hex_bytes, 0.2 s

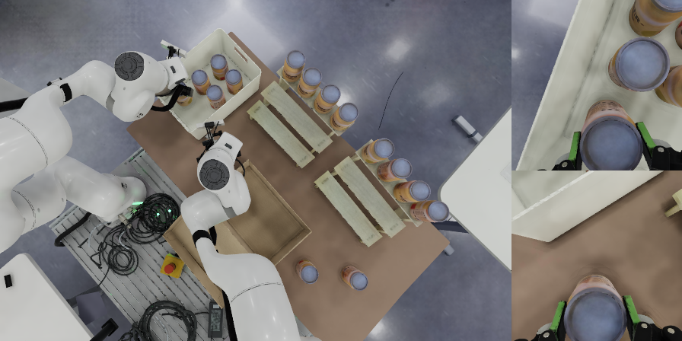R -116 931 184, -8 94 34, 97 0 24, 64. L -266 928 411, 7 96 25, 96 0 -29, 64. Camera 1033, 1 99 13, 100 -1 0

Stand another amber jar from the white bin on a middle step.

86C8A55697D880D8378108938A35987FF7F982C815
